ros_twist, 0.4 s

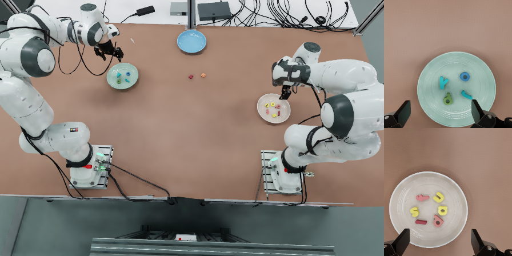R 367 -505 141, 0 1 -100, 100 -7 0, 89. L 558 453 141, 0 0 -100, -10 -100 0, 89. Camera -290 -19 1198, 38 0 -93, 2 -100 1

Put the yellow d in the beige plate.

finished: true
